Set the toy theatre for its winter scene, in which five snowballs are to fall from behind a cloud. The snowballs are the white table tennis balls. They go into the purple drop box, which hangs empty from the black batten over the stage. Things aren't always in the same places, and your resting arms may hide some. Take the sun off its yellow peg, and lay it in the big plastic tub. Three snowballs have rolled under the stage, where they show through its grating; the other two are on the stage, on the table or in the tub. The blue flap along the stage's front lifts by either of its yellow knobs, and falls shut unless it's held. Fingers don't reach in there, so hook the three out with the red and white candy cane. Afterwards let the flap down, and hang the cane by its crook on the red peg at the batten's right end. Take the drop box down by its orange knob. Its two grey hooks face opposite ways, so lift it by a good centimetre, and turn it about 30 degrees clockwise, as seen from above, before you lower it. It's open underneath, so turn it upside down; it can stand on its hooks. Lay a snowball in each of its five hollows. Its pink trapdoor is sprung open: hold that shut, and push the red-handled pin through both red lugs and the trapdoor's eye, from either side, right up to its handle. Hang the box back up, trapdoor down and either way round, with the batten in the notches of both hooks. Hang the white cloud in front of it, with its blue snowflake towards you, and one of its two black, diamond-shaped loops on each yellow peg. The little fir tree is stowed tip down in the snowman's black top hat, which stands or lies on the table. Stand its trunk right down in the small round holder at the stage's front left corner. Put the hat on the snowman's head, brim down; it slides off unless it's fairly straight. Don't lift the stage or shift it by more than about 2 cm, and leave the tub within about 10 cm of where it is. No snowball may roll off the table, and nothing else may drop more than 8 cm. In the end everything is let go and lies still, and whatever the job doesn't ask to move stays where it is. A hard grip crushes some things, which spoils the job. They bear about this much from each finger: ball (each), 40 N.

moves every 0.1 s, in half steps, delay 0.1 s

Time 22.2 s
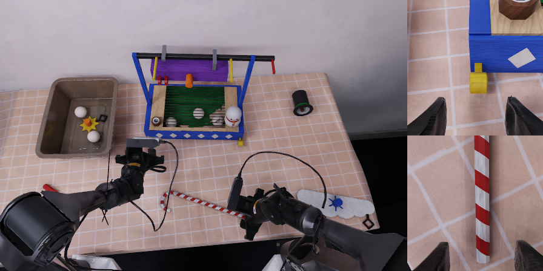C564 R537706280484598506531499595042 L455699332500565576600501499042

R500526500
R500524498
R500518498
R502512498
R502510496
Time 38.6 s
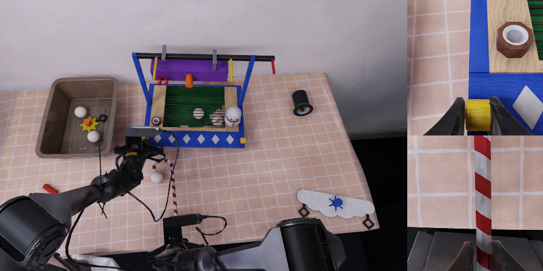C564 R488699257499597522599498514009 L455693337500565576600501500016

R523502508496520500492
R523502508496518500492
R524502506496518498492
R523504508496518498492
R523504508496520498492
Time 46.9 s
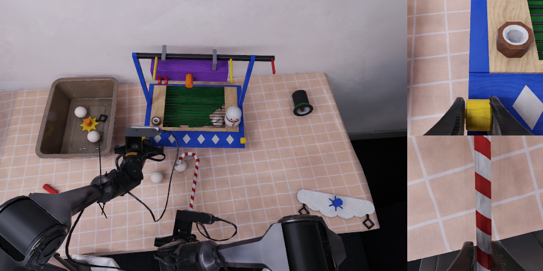C564 R495699261507597523599496488009 L455693337500565576600501500016

R538500497498498506492
R530500496498498506492
R526500496498498506492
R528500496
R524500496
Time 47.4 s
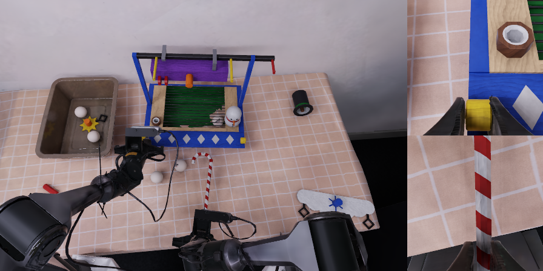C564 R505699261506597522599497488009 L455693337500565576600501500016

R518500495
R514500495
R512500495
R512502495
R512502495
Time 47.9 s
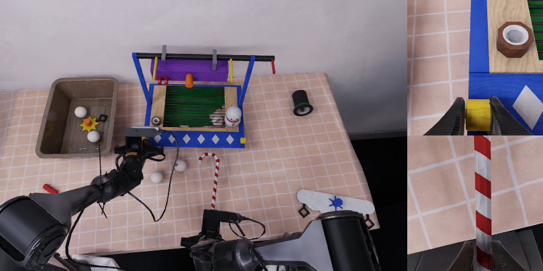C564 R510699261506597522599497488009 L455693337500565576600501500016

R508502497
hold
R496500498
R494500498
R494500498
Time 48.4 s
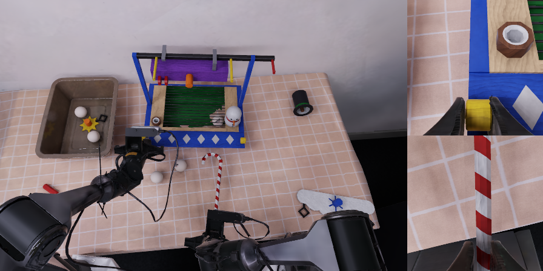C564 R512699261506598521599497488009 L455693337500565576600501500016

R496500498
hold
hold
hold
hold
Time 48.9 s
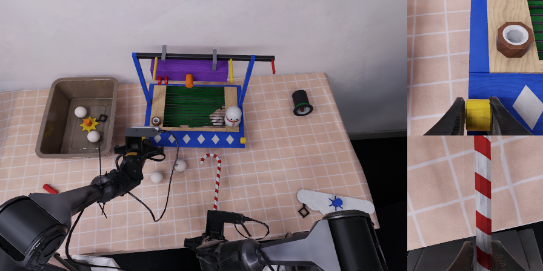C564 R511699260504598521599499489009 L455693337500565576600501500016

R504500530
R507500561
R507500559
R509500567
R508500575
R510500581
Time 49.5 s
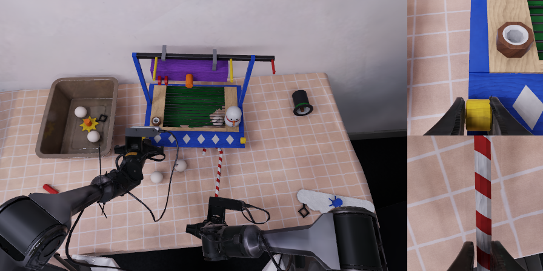C564 R513699270504598521599499488009 L455693337500565576600501500016

R509498585
R509498587
R505498587
R503500587
R503500589
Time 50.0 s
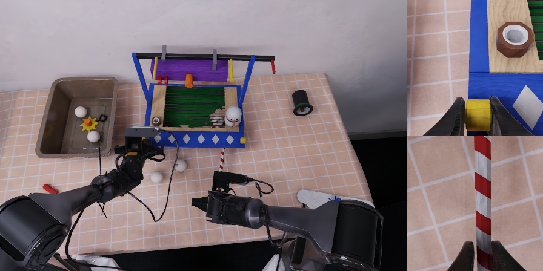C564 R516699286505598520599498487009 L455693337500565576600501500016

R502500580
R502500576
R502502574
R501502562500500500492
R500502550
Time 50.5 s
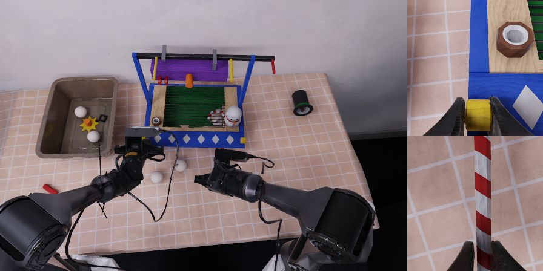C564 R518699303505598521599498489009 L455693337500565576600501500016

R496502530
R495502518
R495502508492500503492
R498502506482500503492
R498502504480500502492
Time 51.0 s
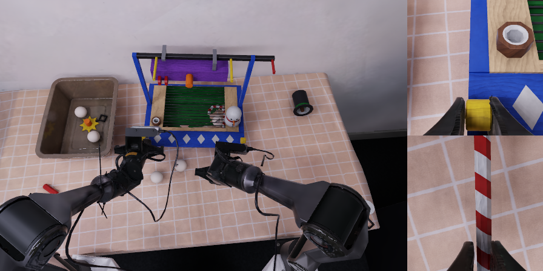C564 R518699308504598520599498489009 L455693337500565576600501500016

R496502500482500503492
R500504498486500501492
R500504500492502499492
R490502473
R480502444
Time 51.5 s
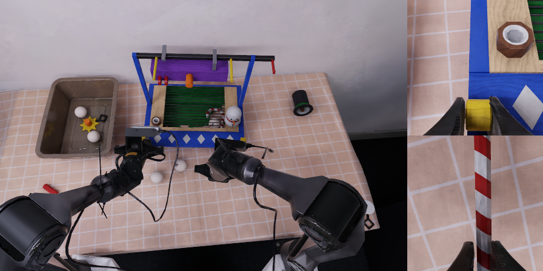C564 R517699308502599512599499490009 L455693337500565576600501500016

R476502422
R477500414
R487498439
R489500441
R487500433
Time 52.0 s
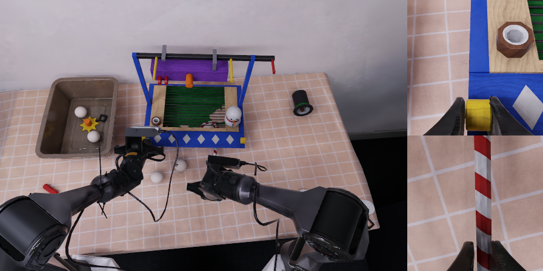C564 R512699294501599511599500490009 L455693337500565576600501500016

R491500443
R489498439
R485498433
R490498445
R489500443498502498492
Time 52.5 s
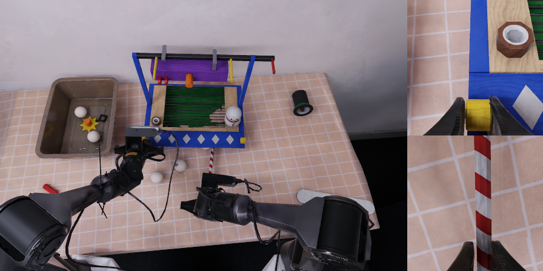C564 R507699280501599511599500490009 L455693337500565576600501500016

R489500441
R492500451
R494500455
R493500459
R496500470
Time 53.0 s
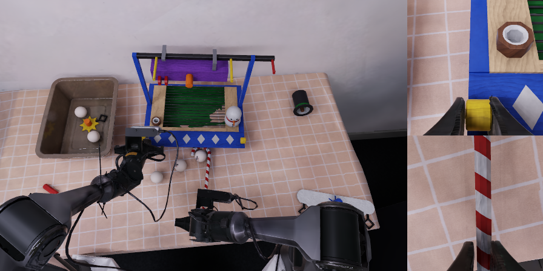C564 R505699271501599511600500490009 L455693337500565576600501500016

R496500476
R494500477
R494500477
R493500481
R495502484
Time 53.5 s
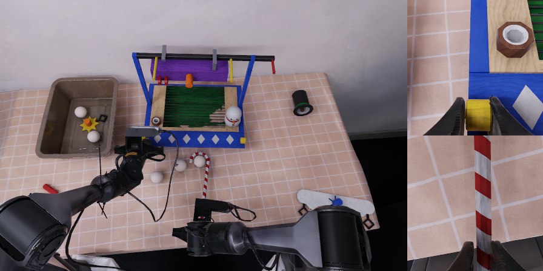C564 R503699264501599511599501490009 L455693337500565576600501500016

R495502484
R497502484
R497502486
R499502492
hold
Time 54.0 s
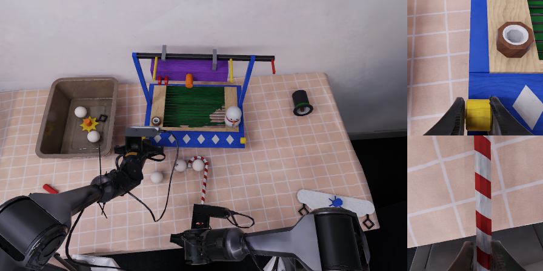C564 R502699261501599511599501490009 L455693337500565576600501500016

R502500500506502494492
R502500502513502493492
R502500504521502494492
R502500504525502494492
R502500504518502495492
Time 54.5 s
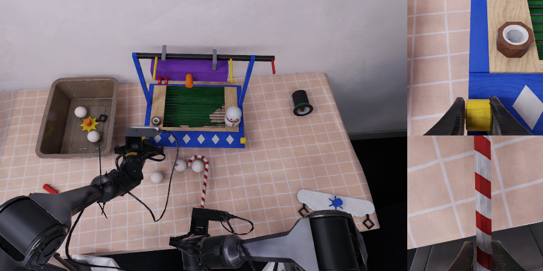C564 R502699260503598518599499490009 L455693337500565576600501500016

R502500506510502497492
R502500504
hold
hold
hold
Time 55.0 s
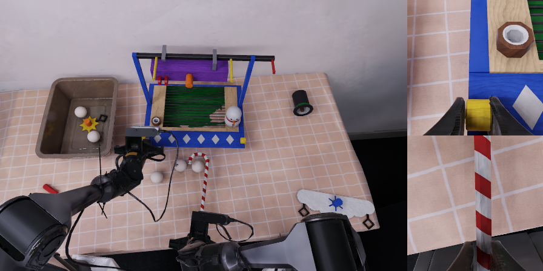C564 R502699261503597524599499489009 L455693337500565576600501500016

hold
hold
hold
hold
hold
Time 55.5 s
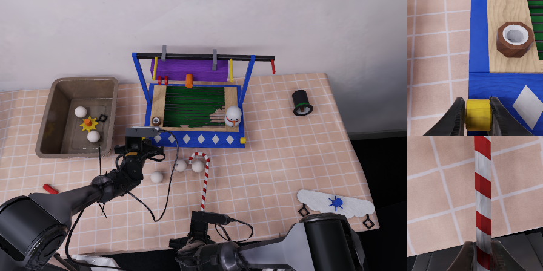C564 R502699261505597524599498489009 L455693337500565576600501500016

R525486494496504500492 L500500500500500500490
R551474486490510499492
R549478486492510497492
R562490481488514497492
R574500478484516497492
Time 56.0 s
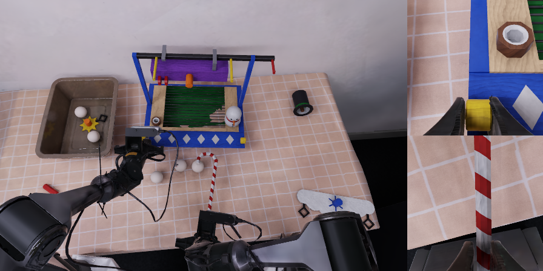C564 R507696260506597522599497485009 L455693337500565576600501500016

R588502473482520497492
R568504477486516499492
R566506499488520499492
R571510516490524501492
R578512524492526503492
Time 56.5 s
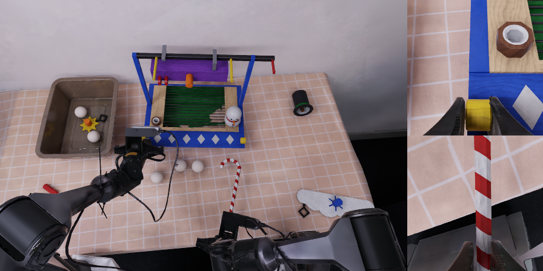C564 R522696257509599513597494475009 L455693337500565576600501500016

R563512543498522504492 L500508496
R543510560502516506492 L500518494
R530508573506514506492 L499526492
R519506558506508506492 L498518496
R525510558510506505492 L498510500
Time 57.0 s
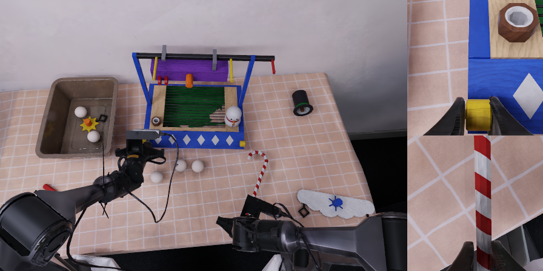C564 R533698268511599512591494459009 L455697336500567574600500499016

R531514563510506503492 L498510502
R539516569512508503492 L498512502
R530538553510504503492 L497518508
R521560536508502503492 L497522512
R509562517 L499524518
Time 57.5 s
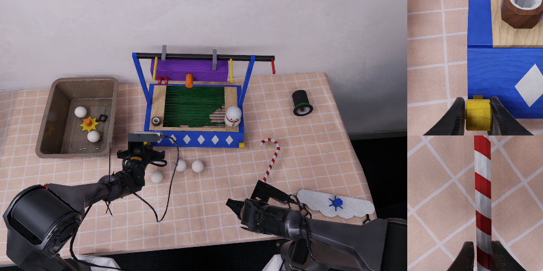C564 R540702280513598517588496454009 L455702337500567574600500499016

R499552508 L498526522
R498530504 L498520522
R500516500 L498514520
R500508500498500502522 L497506512
R502508498498500502522 L498500506
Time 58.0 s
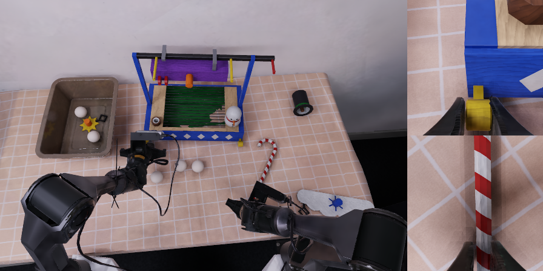C564 R540709282512597519589498454012 L455707341500566575600500499016

R502506498498500502515
R500506498
R502504498 L498496500
R502504496
R502502496
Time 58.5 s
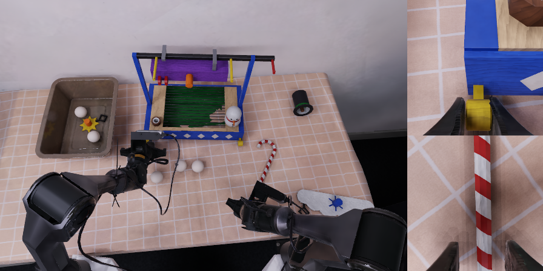C564 R540709282511598519589499454029 L455707341500566575600500499016

R514496523496502504500 L498498500502500502525
R526490550492502505500 L498498500502500502525
R522488548494500506500 L498498500502500502517
R517488558493496507500 L496498500
R521492568493498509500 L496498500
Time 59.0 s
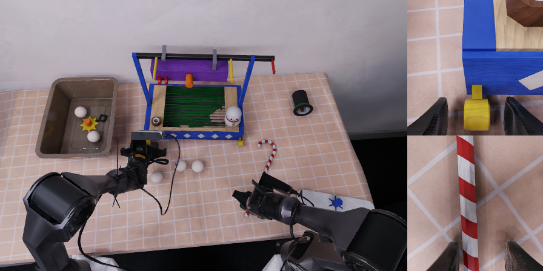C564 R546709287511598513588496452029 L455707341500566575600501499040

R523494568493498509500
R526496570491498509500
R528496570491498507500
R527496568491496507500
R514496545494498506500
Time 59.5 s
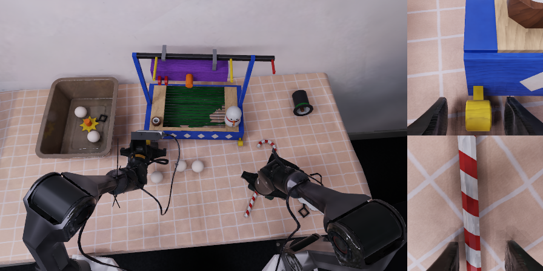C564 R552709301506600506588498452029 L455707341500565576600501499040

R513496535494498504500
R514496529494500504500
R516494531494500504500
R512494527
R508494523
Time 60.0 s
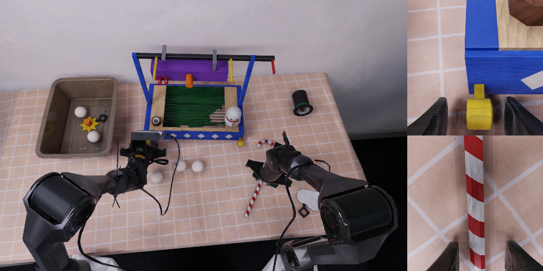C564 R556710308503600503588499453029 L455707341500566575600501499040

R507494519496500502500
R505498516
R505502516
R503504514
R503502514
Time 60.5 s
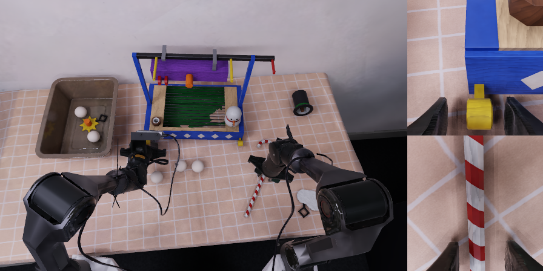C564 R557710311502600500589498454029 L455707341500566575600501499040

R501500514
R499500510
R500500506
R500500504
R500500506500502502471
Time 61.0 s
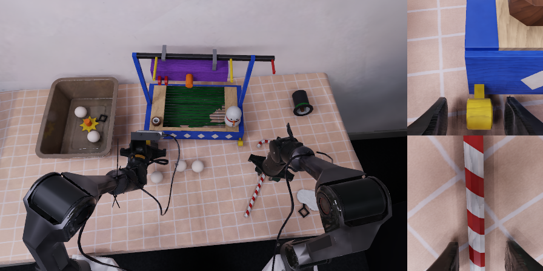C564 R558710312502600500589498454029 L455707341500566575600501499040

R500500506500502502471
R498500504500500502485
R496500502500500502492
R498500502500500500492
R498500502500500500492
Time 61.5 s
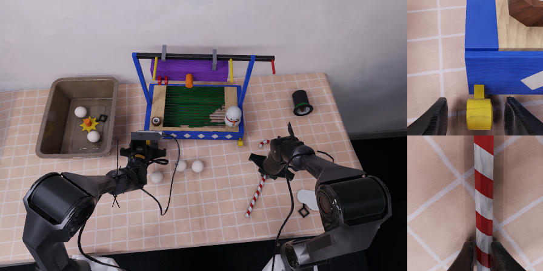C564 R558710313502600500588498453009 L455707341500566576600501499040

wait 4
R500466498 L502478474
R500430498 L502454446500502502500
R500398506512500505492 L512440451507508515510
R499380512523500510492 L522438470514516525510
R497404518535498513492 L529444492519520534505
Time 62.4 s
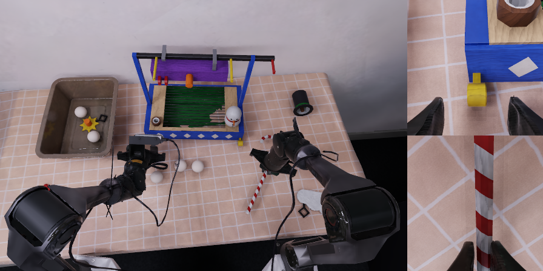C564 R557701314500600503588502453009 L456699335499564577600505497047

R498430522541496513492 L530446506523520536500
R498452526545496512492 L531448515523520538500
R498460530547496512492 L534446521525520536500
R499460534550496508492 L536444523525522536500
R499458536552496506492 L536444523525522536500
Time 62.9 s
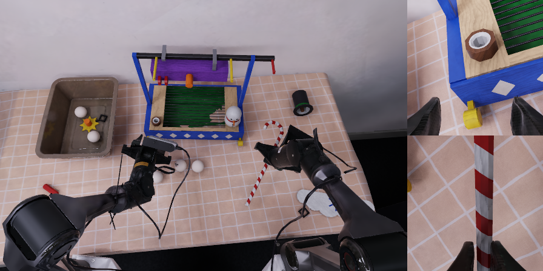C564 R556690318491596526588520457009 L460690335496553585594530486050

R499456536552496504492 L538446521525522536500
R499454538554496502492 L542444521525524536500
R499452538554494498492 L542444521525524536500
R499450540554494496492 L542446521525524538500
R499446540555494492492 L542446521525524538500
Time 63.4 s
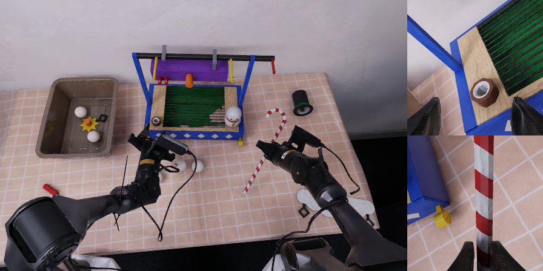C564 R555684326487581558588536469009 L466679340499536593579558479050

R497444538555496492492 L545446520525524538500
R497440538553496490492 L545446520525524536500
R495438540553496488492 L545446520525524536500
R495436540553496484492 L543446519525524536500
R499436538553500484492 L541444519525524536500
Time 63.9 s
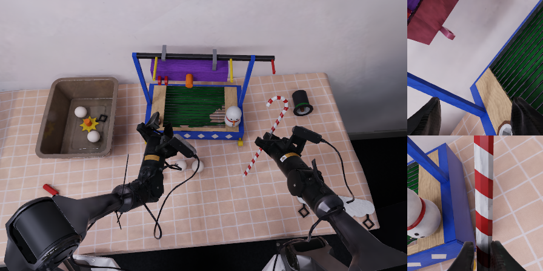C564 R554676334488558581591540485009 L473669343507522597557579478050

R501440536550502482492 L543444519527524536500
R499442536548502478492 L538440521527522536500
R499440536546506476492 L538438521527522536500
R501440534546508474492 L538438521527522536500
R502442530544510471492 L539440519525522536500
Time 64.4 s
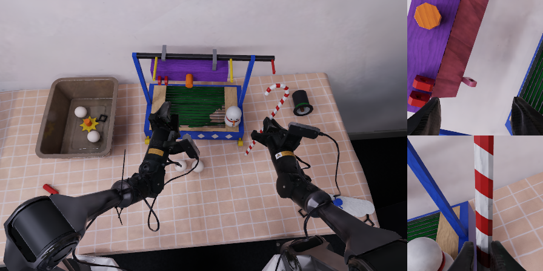C564 R553667342495532595595530495009 L480659347518510598530594485050

R502440528543512469492 L541442517525524536500
R501452518532508478492 L535454515520520530500
R503464510521506490492 L527464510514516521500
R502472504512502497492 L521474508509512515500
R500478502508500499492 L517476507507510511500
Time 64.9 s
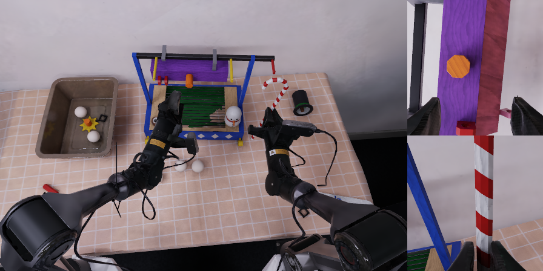C564 R554661347503514599598517494009 L486650349530501595508600496050

R498480500506500498492 L517476507507508511500
R498480500506500498492 L515476507507508511500
R498482500506500498492 L513480507505506508500
R500484500 L509486507504504504500
R500488500 L508488505
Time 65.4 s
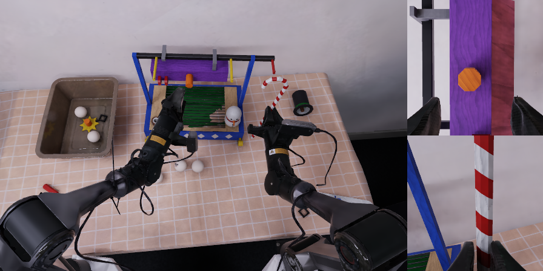C564 R554660347504512599599516494009 L488648350534500594500600500050

R500492500 L506490504
R500496500 L506490504
L506490504
L506492502
L504496502
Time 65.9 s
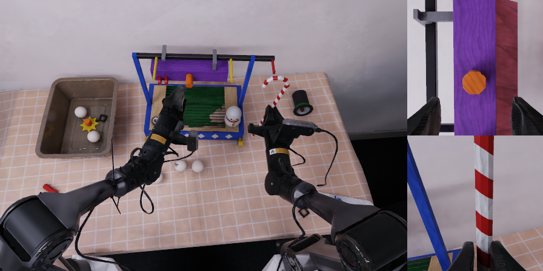C564 R554659347504511599599516495009 L489647351535500594500600501050

hold
hold
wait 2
R499500516496498500492
R497500532492498499492
R496504546492498497492
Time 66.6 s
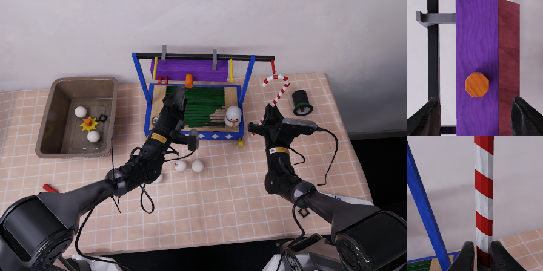C564 R553658347504510599598516495009 L489646351535499594500600501050

R498514552490498497492
R498520552492498497492
R498520550492498497492
R497520534492498499492
R500520526492498499492
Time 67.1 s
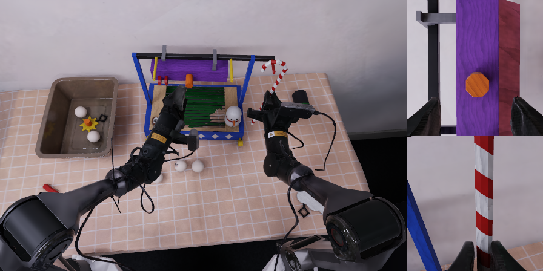C564 R553656358504511599599515495009 L489646351535499594500600501050

R500520524494498502492
R499520518494498502492
R499520510494498502492
R500520504494498502492
R500518502494500502492
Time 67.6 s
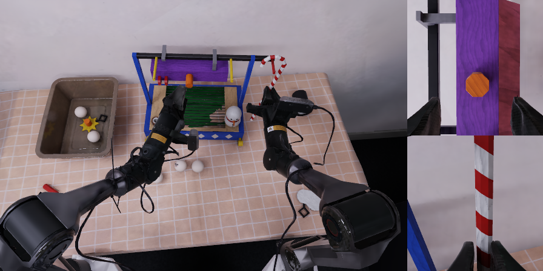C564 R553657362503511599599515495009 L489646351535499594500600501050

R500526502494500502492
R498534502494500502492
R500534502
R500522500
R500520498
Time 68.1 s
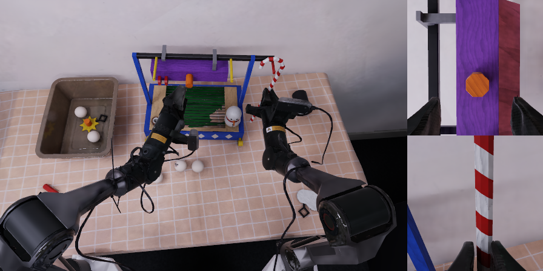C564 R553660362503513599599515495009 L489646351535499594500600501050

R500524496
R500528496
R500524496
R500518496
R500512496
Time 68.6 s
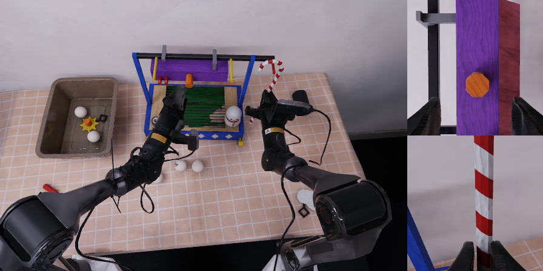C564 R553662362504513599599516494009 L489646351535499594500600501050

R500512496
R500512496
R500512496
R500510496
R500506498
